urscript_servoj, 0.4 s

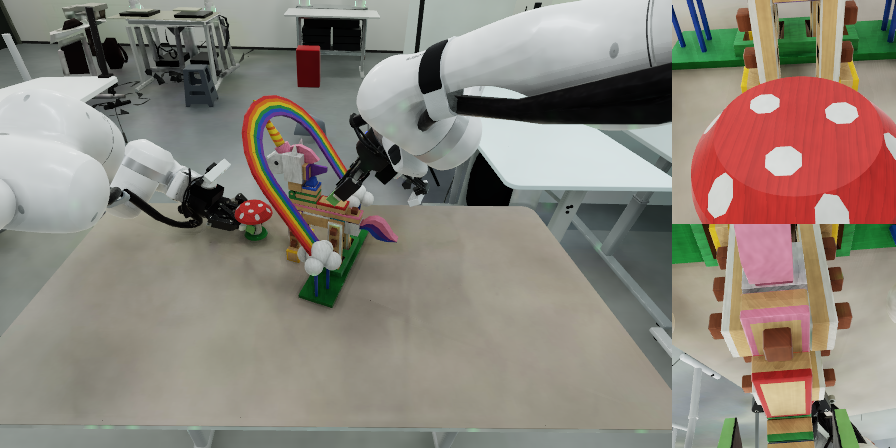R joints 36 6 -4 -118 42 149 113, 550 -13 184, 20 54 -82, -94 34 0, 54. L joints -8 52 13 -76 -69 80 138, 626 186 33, -34 -88 -32, -94 35 1, 29. Camera -69 1 584, 79 -2 -61, -1 -100 2
servoj([0.6260, 0.1046, -0.0672, -2.0620, 0.7400, 2.5922, 1.9706]) # right
rq_move(87) # right
servoj([-0.1348, 0.9085, 0.2277, -1.3249, -1.2071, 1.4016, 2.4016]) # left
rq_move(165) # left

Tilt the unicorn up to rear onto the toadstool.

servoj([0.6396, 0.2275, -0.0399, -2.0059, 0.8073, 2.6630, 1.9234]) # right
rq_move(85) # right
servoj([-0.1333, 0.9094, 0.2259, -1.3251, -1.2071, 1.4024, 2.4029]) # left
rq_move(255) # left
